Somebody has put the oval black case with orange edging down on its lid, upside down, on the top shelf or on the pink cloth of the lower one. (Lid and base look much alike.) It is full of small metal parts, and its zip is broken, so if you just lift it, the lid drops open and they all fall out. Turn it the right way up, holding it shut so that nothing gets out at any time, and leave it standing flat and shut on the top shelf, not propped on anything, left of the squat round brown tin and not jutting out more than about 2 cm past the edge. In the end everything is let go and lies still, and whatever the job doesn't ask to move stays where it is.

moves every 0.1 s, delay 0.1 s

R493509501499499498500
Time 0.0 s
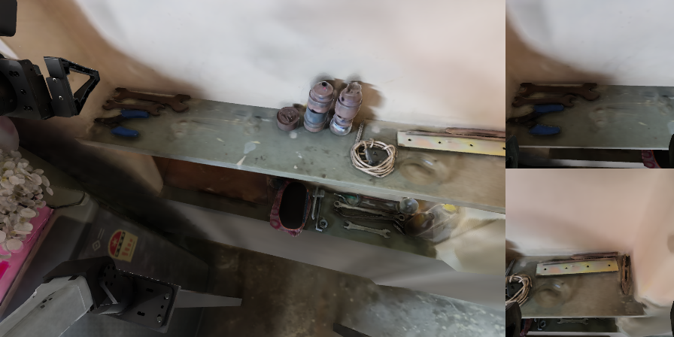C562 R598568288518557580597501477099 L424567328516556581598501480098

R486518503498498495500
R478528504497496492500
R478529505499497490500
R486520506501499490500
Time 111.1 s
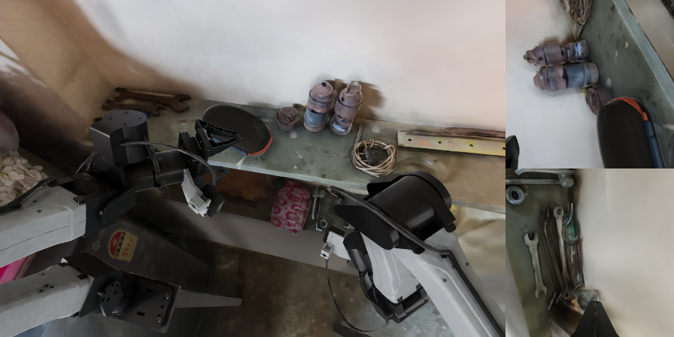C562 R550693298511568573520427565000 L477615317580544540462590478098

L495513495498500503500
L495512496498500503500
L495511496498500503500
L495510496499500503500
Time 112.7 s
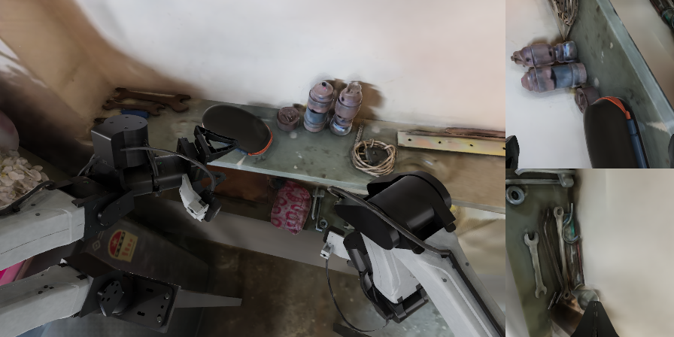C562 R550693298511568573520427565000 L476619315579547539459588477098

hold
hold
hold
hold
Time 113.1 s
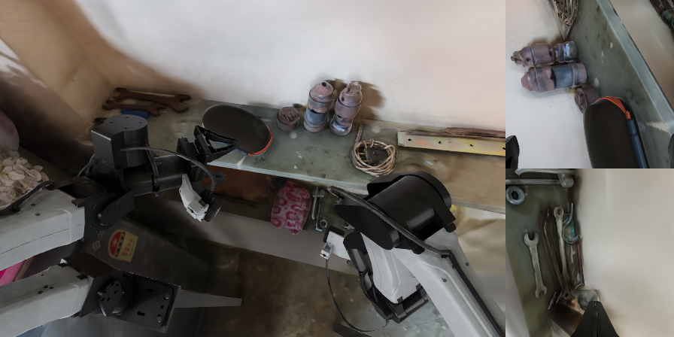C562 R550693298511568573520427565000 L476619315579547539459588477098

done
